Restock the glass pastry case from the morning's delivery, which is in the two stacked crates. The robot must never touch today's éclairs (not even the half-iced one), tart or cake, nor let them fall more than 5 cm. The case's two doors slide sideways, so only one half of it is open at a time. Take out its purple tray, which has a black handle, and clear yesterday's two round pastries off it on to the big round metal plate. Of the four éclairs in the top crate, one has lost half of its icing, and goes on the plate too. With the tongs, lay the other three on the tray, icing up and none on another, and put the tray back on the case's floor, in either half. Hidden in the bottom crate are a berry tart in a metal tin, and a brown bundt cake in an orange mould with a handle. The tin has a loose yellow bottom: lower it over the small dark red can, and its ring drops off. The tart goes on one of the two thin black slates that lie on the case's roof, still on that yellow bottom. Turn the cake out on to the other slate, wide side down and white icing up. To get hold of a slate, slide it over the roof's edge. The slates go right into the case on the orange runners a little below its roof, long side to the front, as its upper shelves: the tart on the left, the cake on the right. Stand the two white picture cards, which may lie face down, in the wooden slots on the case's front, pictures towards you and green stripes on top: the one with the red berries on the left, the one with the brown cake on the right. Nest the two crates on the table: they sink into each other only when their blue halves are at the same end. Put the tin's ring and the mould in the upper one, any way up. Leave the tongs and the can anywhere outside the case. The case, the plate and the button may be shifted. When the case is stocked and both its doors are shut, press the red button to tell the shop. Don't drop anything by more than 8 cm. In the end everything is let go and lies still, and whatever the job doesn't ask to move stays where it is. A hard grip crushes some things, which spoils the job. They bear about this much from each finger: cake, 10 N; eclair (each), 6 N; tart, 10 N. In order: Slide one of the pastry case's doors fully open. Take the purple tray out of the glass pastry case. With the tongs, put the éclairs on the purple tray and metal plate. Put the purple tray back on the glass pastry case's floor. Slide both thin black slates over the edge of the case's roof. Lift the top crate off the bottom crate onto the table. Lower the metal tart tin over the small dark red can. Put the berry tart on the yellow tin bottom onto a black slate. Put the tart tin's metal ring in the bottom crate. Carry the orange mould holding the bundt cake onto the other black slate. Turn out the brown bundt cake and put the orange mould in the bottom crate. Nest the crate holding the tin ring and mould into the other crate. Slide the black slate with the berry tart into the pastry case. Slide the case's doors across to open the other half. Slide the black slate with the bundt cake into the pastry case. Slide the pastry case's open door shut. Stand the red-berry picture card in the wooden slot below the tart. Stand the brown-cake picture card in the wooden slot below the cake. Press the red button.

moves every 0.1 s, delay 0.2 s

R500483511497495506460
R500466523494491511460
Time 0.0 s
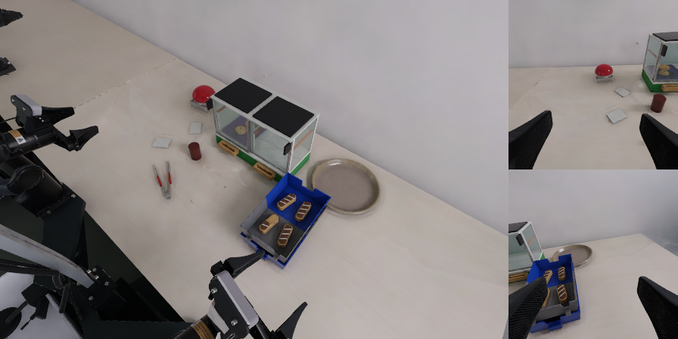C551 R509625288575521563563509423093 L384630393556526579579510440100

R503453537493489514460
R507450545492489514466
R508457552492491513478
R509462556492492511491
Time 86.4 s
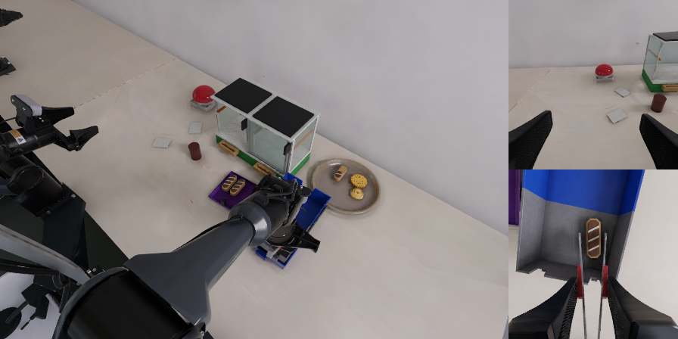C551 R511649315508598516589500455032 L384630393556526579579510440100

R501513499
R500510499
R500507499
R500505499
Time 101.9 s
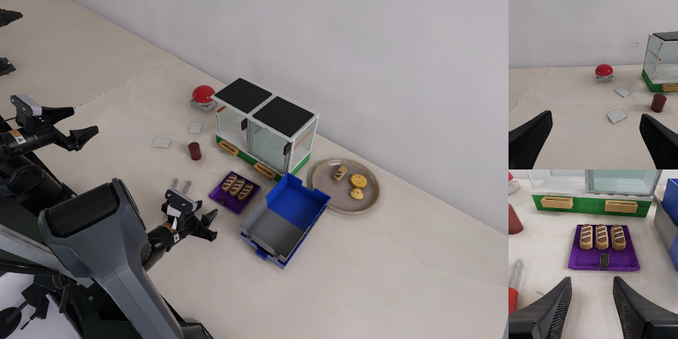C551 R466669348547547575585500447045 L384630393556526579579510440100

R510499497504502498500
R507498498502501498500
R505498499
R504499499
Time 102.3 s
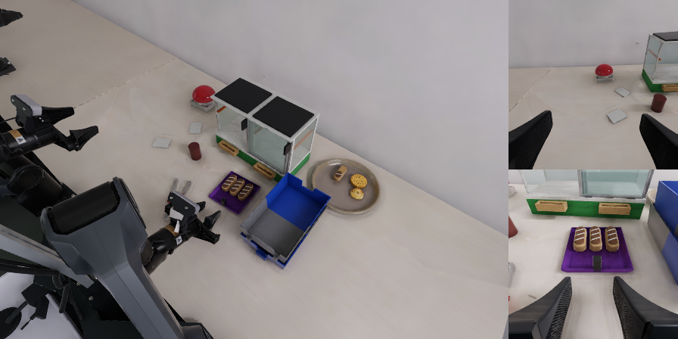C551 R468669347549544575583501445045 L384630393556526579579510440100

R504499499
R504499499
R503499500
hold
hold
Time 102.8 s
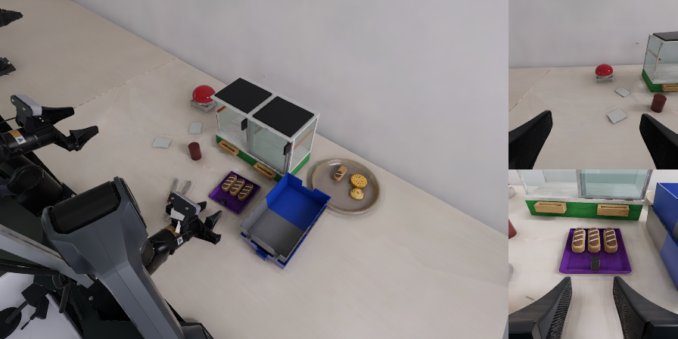C551 R469669347550543575583500445045 L384630393556526579579510440100

hold
hold
R506503508500501500495
R510506514501501500495
R510506516501501500492
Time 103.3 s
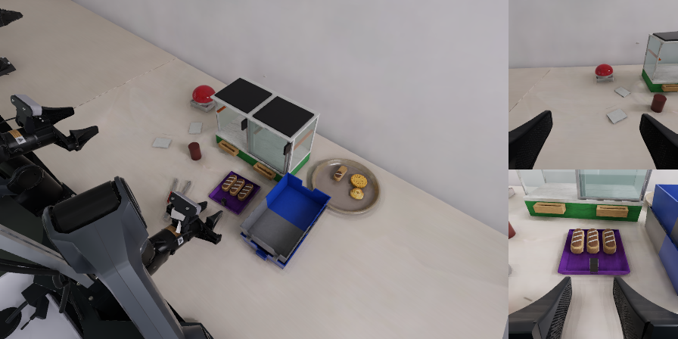C551 R471669348550543575583499444043 L384630393556526579579510440100

R507504518502500501492
R505502517502500501494
R504501516
R502500514
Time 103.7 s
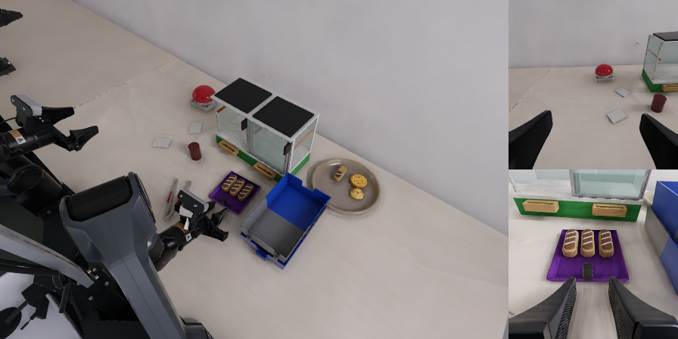C551 R474671351551543574583499444034 L384630393556526579579510440100

R500500511
R500500510
R501500511
R502500512
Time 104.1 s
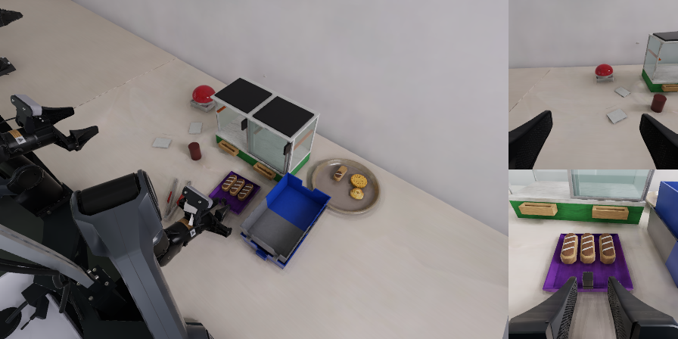C551 R476672354551542575582500443034 L384630393556526579579510440100

R501501512
R499501509
R497501506
R496501505
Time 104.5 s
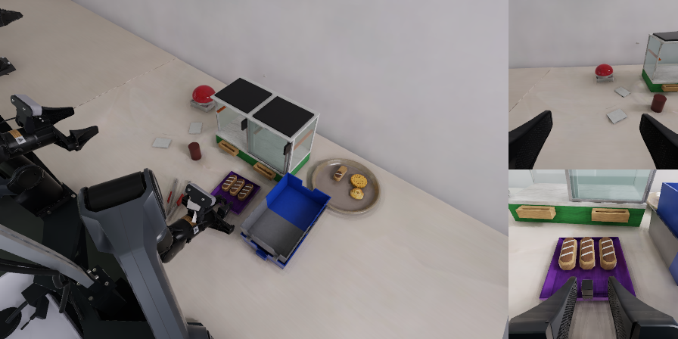C551 R477672356552542575582500443034 L384630393556526579579510440100

R496501504
R497500504
R497500504
R497501503
R498500502
hold
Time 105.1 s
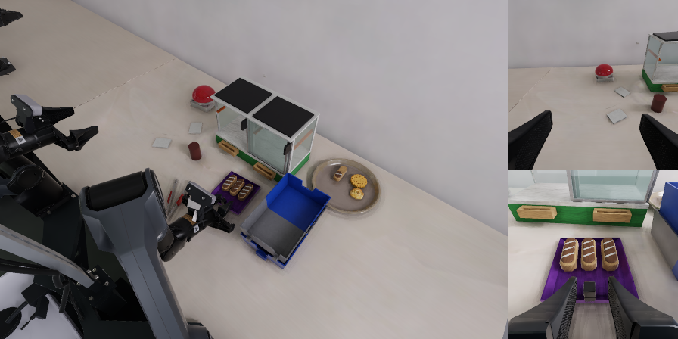C551 R477672357551542575582501443034 L384630393556526579579510440100

hold
hold
R500499501500500500466
R500499501500500500466
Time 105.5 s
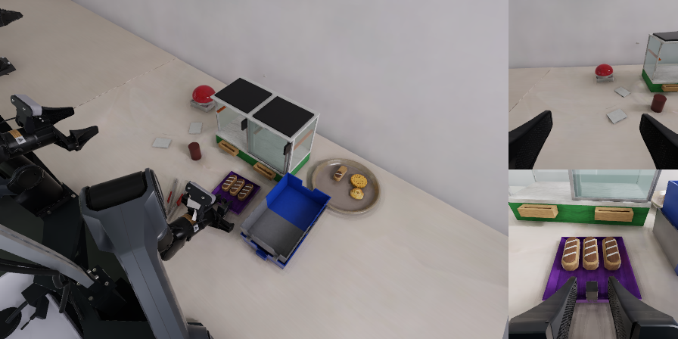C551 R477672357551543575583500444027 L384630393556526579579510440100

R500499500500500500480
R500499500500500500489
R500499500500500500489
R500500500500500500489
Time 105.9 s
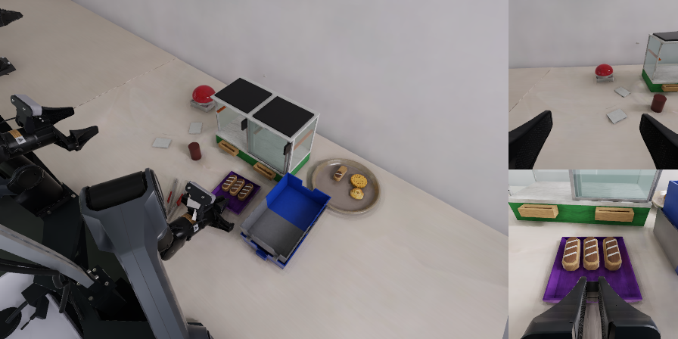C551 R476672357550543575583500444012 L384630393556526579579510440100

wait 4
R498485502
R496470505501501500490
R488468515501504500490
R481472524502507500490
R478481524502506500490
R476485526501505500490
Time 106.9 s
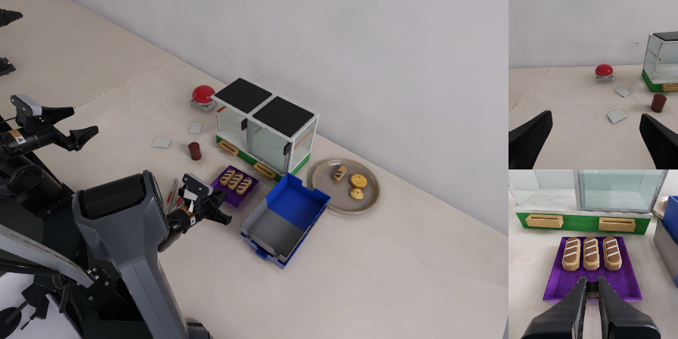C551 R474665361553544573581501441012 L384630393556526579579510440100

R476487528501505499490
R479490527500504499490
R480489528500503499490
R481487530
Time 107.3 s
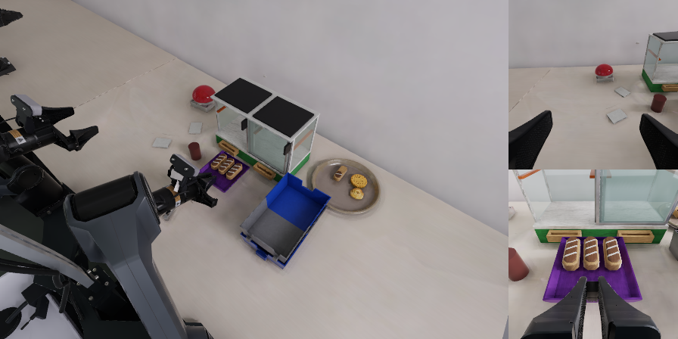C551 R466660371555543571578502438012 L384630393556526579579510440100

R483487529
R493490531
R504493534500501499490
R515496535
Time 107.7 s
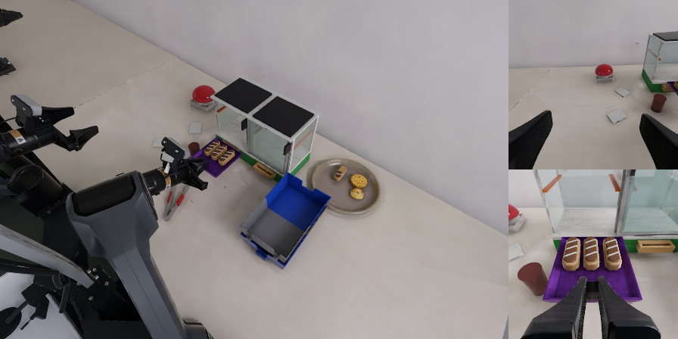C551 R460657382556543571578502437012 L384630393556526579579510440100

R525498534
R528500532
R527500532
R526499533
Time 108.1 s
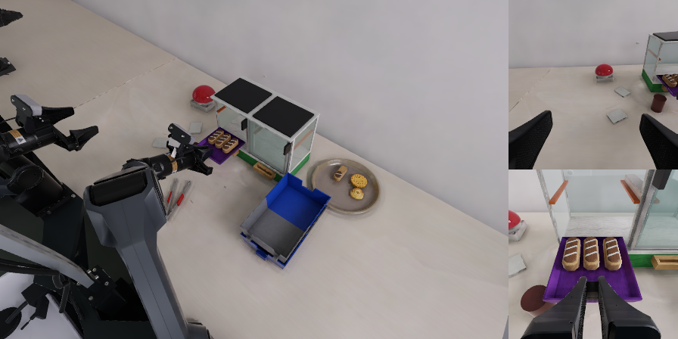C551 R467657394557543570577502436012 L384630393556526579579510440100

R525498533
R516497523
R514497521
R513497519
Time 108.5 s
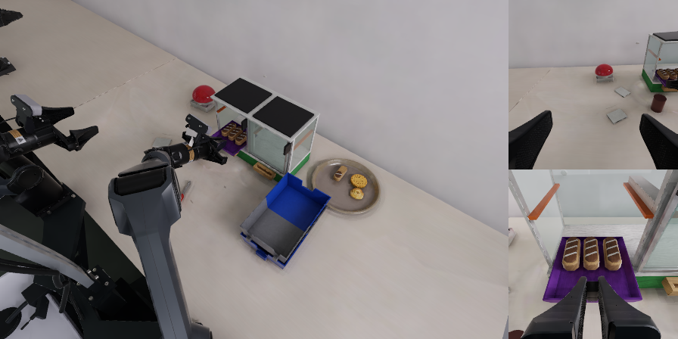C551 R475658403557544569577501436012 L384630393556526579579510440100

R513497520501500499490
R510498514
R509498512
R507499510
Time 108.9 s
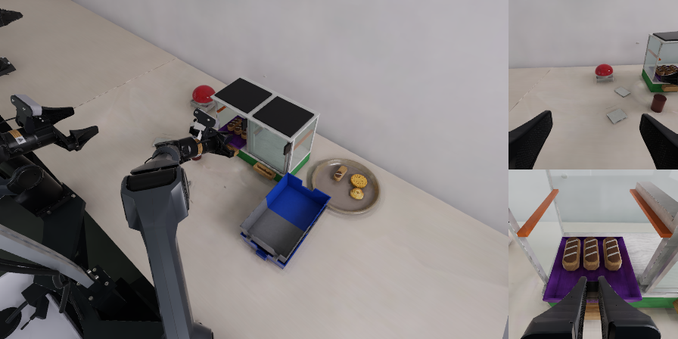C551 R479658408557543570577500437012 L384630393556526579579510440100

R506498510
R506498510
R505498508
R505500507
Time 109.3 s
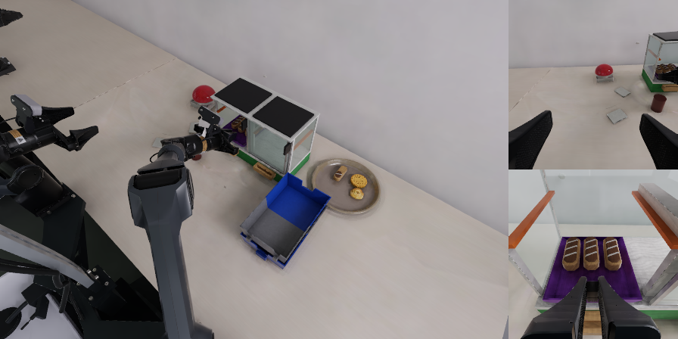C551 R481659411557543570577500436012 L384630393556526579579510440100

R504502507
R503503506
R502500505
R501499503
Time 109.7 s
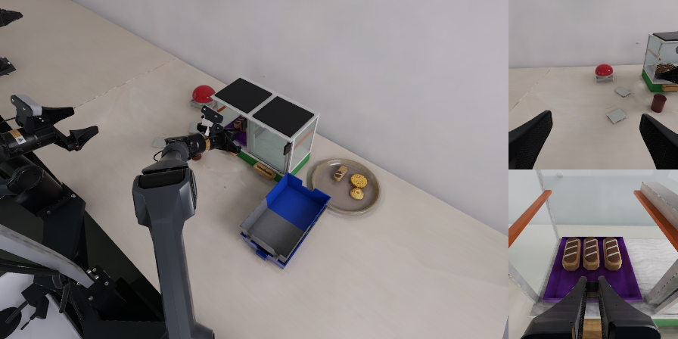C551 R482660412558543570577500436012 L384630393556526579579510440100

R500499502
R500499502
R500498502
R500499502
R500499501
R500499501
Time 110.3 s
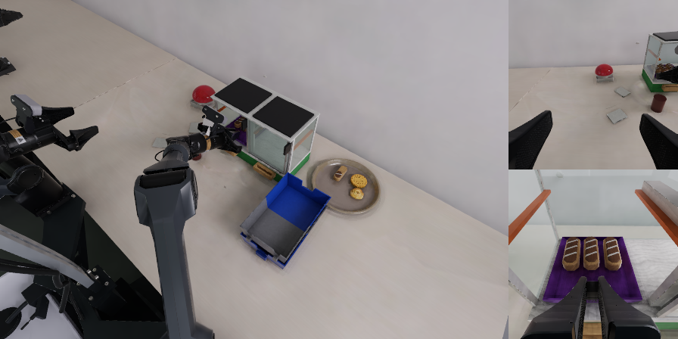C551 R483660413557543570577501436012 L384630393556526579579510440100

hold
hold
R500499500500500500519 L504486501499501500460
R499499500500500500519 L508471502498503501460
R499499500500500499515 L511460503497504501460
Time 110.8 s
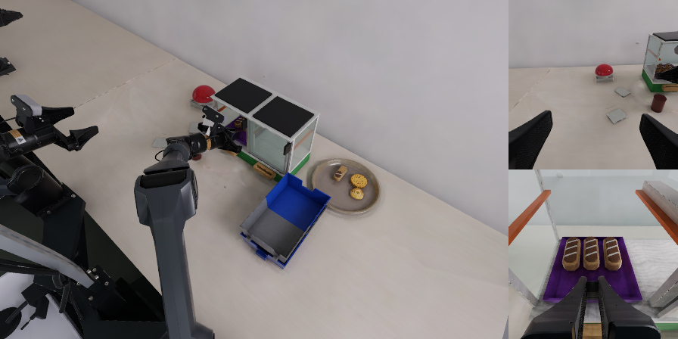C551 R483660413557543570577501436015 L384629393556527579579510440086

L515458505496505501460
L518461507495505502460
L519463509495505502463
R493498490500499500500 L521464511496505502479
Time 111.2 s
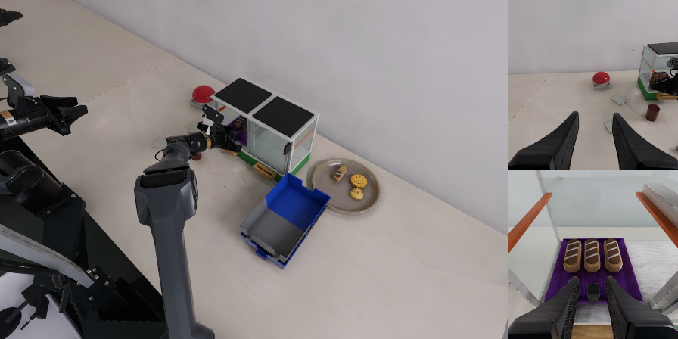C551 R483659413557542570577501436029 L388615395558529576577510437022

R486494482 L523466512496505502500
R482492475 L525468512495505502500
R480473472504496502500 L532464516495506502500
R483457470506493503500 L538461520495506502500
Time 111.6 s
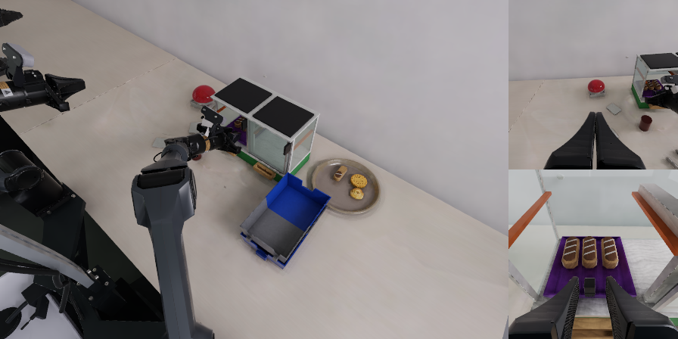C551 R479657408557543571578501437029 L396601400562534571573509432000

R488446466508491504500 L544461524495506502500
R488444464508489505500 L547464526495506503500
R490456463507489505500 L545475524495505503500
R490468464505489505500 L542483521496505503500
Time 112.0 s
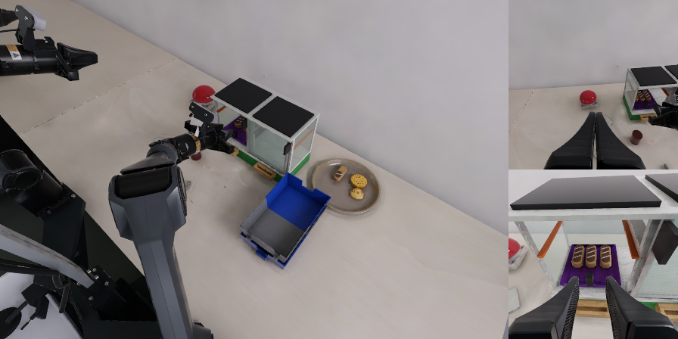C551 R476639397549538579583509445029 L410587408565538565569507428000

R490476465503490505500 L539488519496504503500
R490480467502489506500 L539491518496504503500
R490481468502489506500 L540493518496504503500
R490482469502488507500 L540495517496504503500
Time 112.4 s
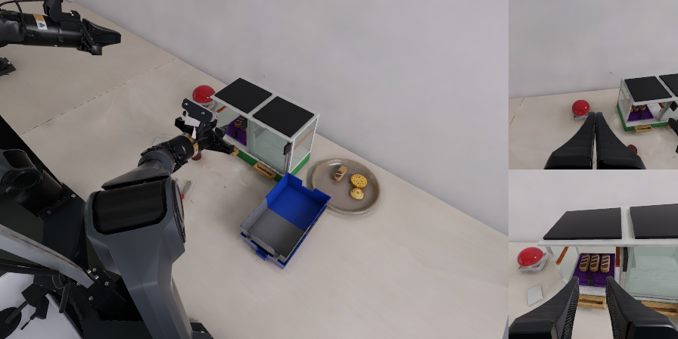C551 R474629387539536585587515453029 L422584415567542561566505425000

R494483486501487506500 L541498516497504502500
R497483502501486506500 L541500516497504502500
R499483514500486506500 L542502515497504503500
R506482519498485505500 L542504514497504503500
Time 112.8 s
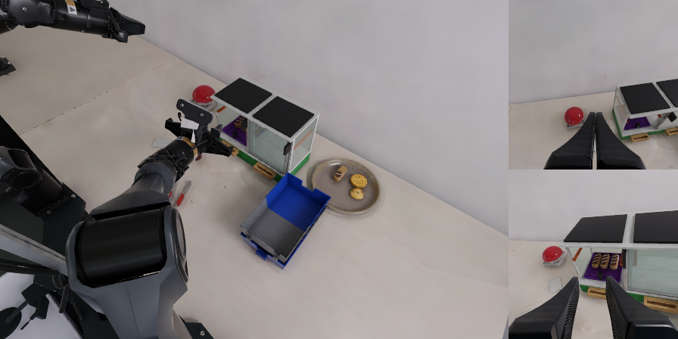C551 R472621382523535591592523468029 L437582423568546557562504422000

R514479522496485503500 L542507513497504503500
R520479522494486502500 L541509512497504503500
R528486514490489500500 L542511511497503503500
R535495507487492498500 L542513509497503502500
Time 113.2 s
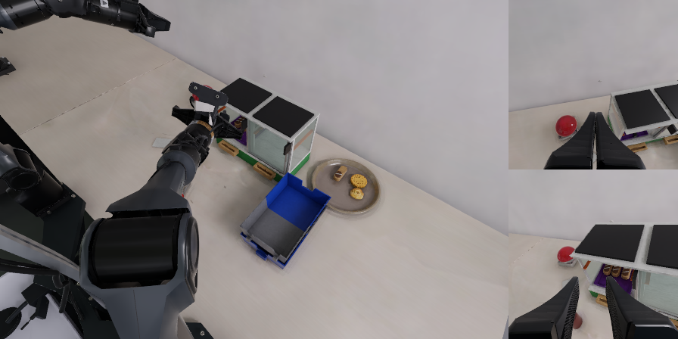C551 R476614389509537592595526481029 L449584427569549553559504419000

R539502502485494497500 L541514509497503502500
R541506496484498497500 L540517508497503503500
R542507491485500496500 L540518506497504503500
R542508488485502496500 L540520505497504503500
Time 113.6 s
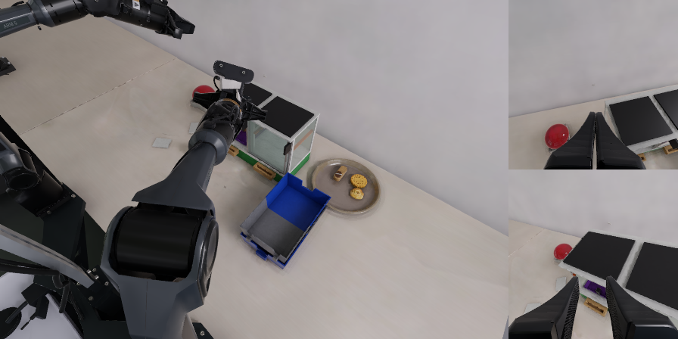C551 R488611391504549587597520485029 L462589432570552550556503418000

R543508485486504496500 L539522503497503503500
R542508483486505497500 L538523502498503503500
R542508482487506497500 L537524501498503502500
R543508488488507497500 L535525500498503502500
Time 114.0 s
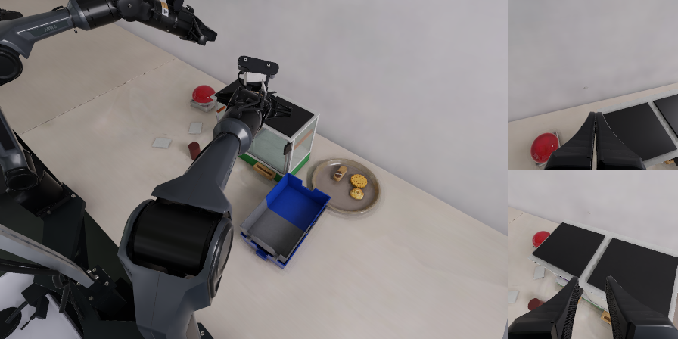C551 R504611386510562578597510479029 L477597435570556545553502415000

R544507493489508497500 L534526499498503502500
R543507497490508498500 L532525498498503502500
R535508512493506498500 L529524497498503503500
R526508526497504499500 L526523496498503503500
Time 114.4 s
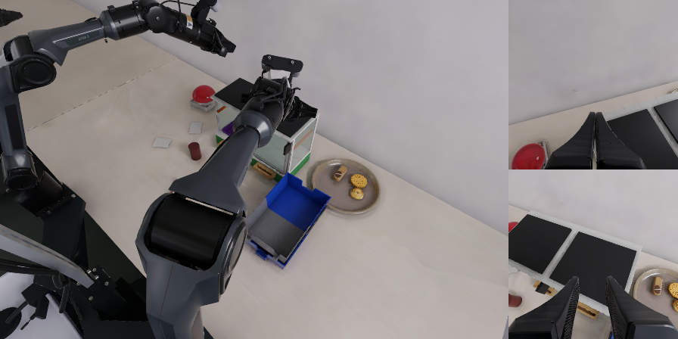C551 R517612384518568571596504472029 L486605436570558542551501414000

R518509533500503499500 L523521496498502502500
R513512535 L520520495498502502500
R509512534502502500500 L518518495
R504511530 L515515495
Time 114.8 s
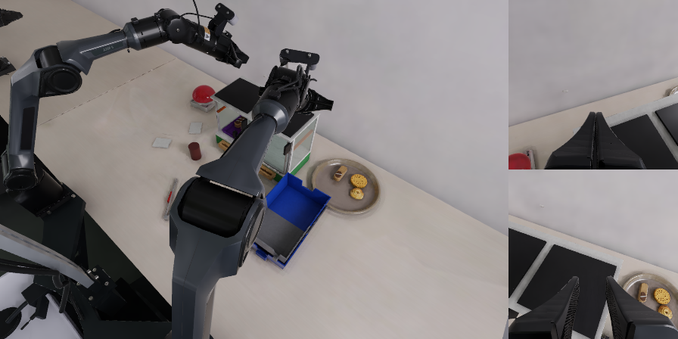C551 R526613393524568569595500467029 L494613436570560539549501413000

R501511526502500500500 L512512495499501501500
R500509521 L510509495
R499509517501500501500 L508507495
R498507515501501501500 L507505495500501501500
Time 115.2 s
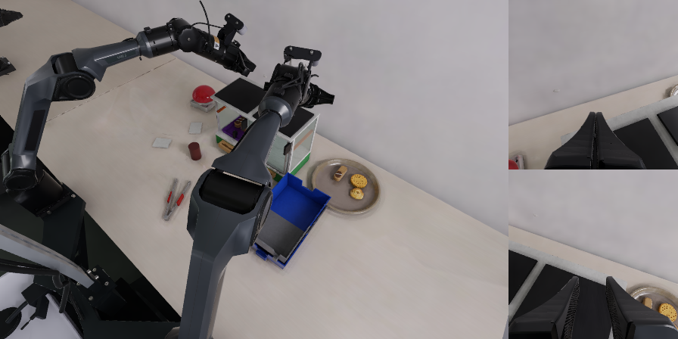C551 R528617402525566571594500467029 L498619435569561538548500412000

R498506510 L505503495
R497506509 L504500496
R497507508501500501500 L502499496
R497507509 L501499496
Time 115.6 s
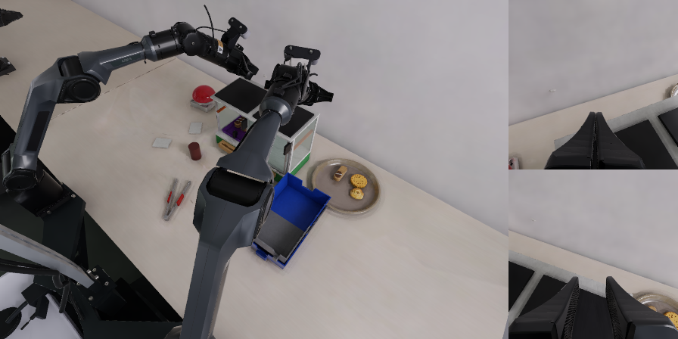C551 R529618406526565571594500466029 L500620435569562538548501412000

R497507510 L501499496
R498505510 L501499496
R497504507 L501499496
R497504503 L501499498
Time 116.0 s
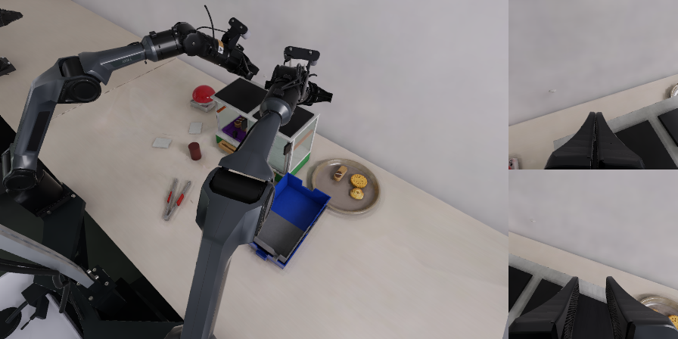C551 R529619408526564572594500466029 L500620434569562538547501412000

R496503502 L500498499
R496503502
R496503502
R496504501
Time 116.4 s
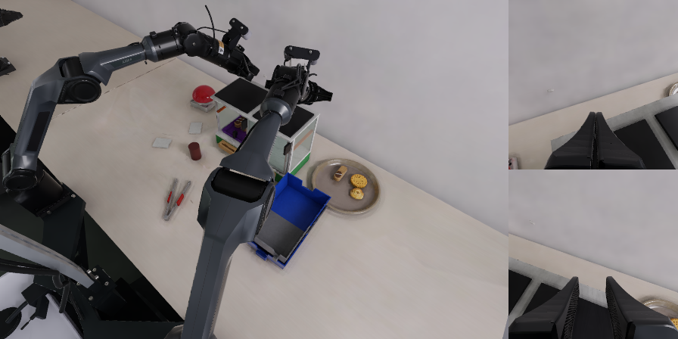C551 R529619408526564572594500466029 L500620434569562537547501412000

R497504501
R498503501
R499503500
hold
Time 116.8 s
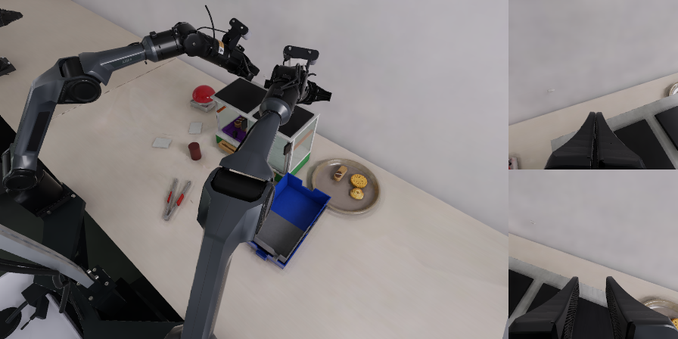C551 R529620409526565572594500466029 L500620434569562537547501412000

hold
hold
R501508502500500500471 L502507502
R503515505500500500471 L504515503
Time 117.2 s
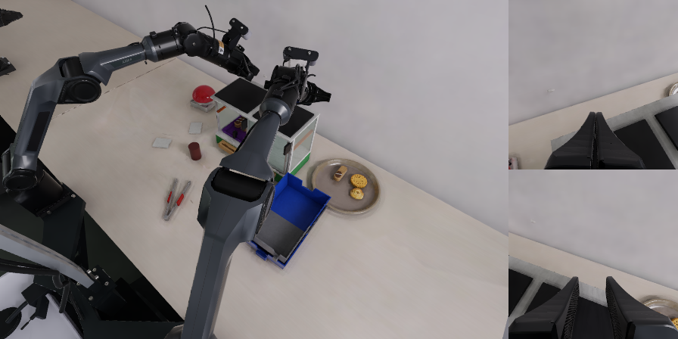C551 R529620409526565572594500466029 L500620434569562537547501412000

R503521505501500500484 L504521504
R503524505 L504526504
R503522504 L503527503
R503518503 L503524502
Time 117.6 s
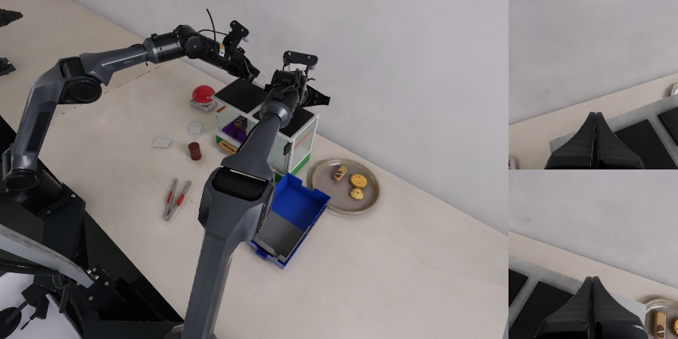C551 R529626409525566571594500466000 L500624434569562538547501412000

R503511502 L503516502
R502510500 L503510501
R497511493 L499506496
R492511487 L494506490
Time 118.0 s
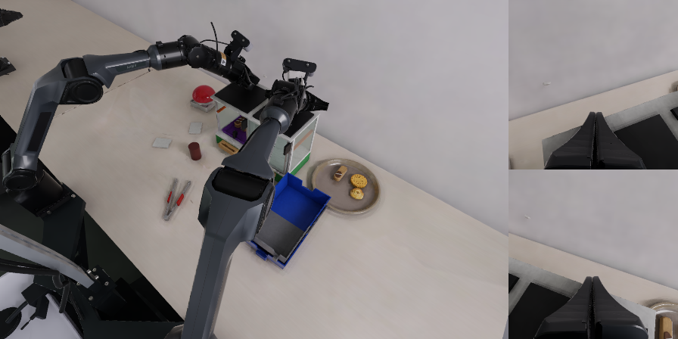C551 R529628411526563573594501466000 L500629435568562538548501412000

R488512483 L490506485500502500500
R486512482497500501500 L489507483
R484513483497500501500 L489508482
R484514482496499500500 L489509481
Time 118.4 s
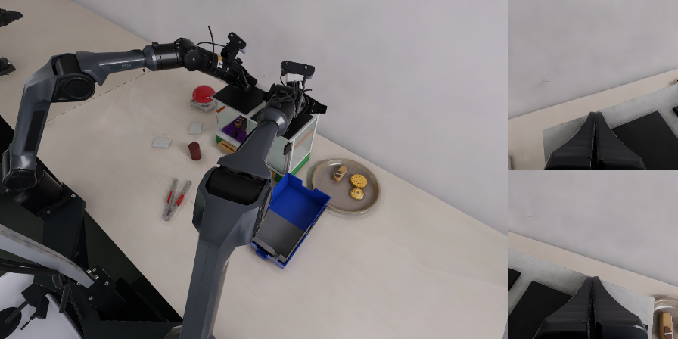C551 R527627407526562574594502465000 L497628432569561538547501412000

R485514482496499500500 L489509481
R485515482496499500500 L489510482
R489515487496499500500 L492510487
R493515491496499500500 L496510492
